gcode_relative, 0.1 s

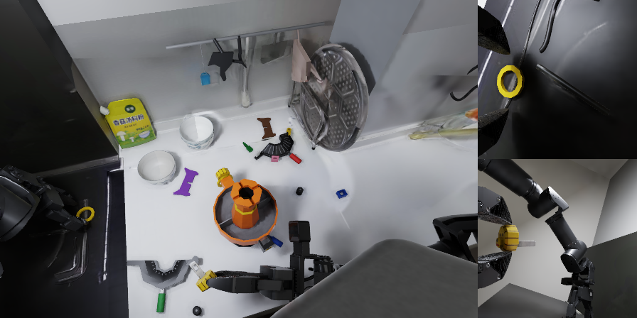R 247 110 212, 21 93 30, 37 21 -90, 38. L 561 451 26, 11 -19 -98, 90 43 1, 76. Camera 143 81 766, 54 -15 -83, -26 -97 0

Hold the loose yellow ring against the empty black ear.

T1 G91 G1 X0.0 Y0.0 Z0.0 A0.0 B0.0 C0.0 S0.0
T2 G91 G1 X0.9 Y-0.1 Z-1.8 A0.0 B0.0 C0.0 S76.1
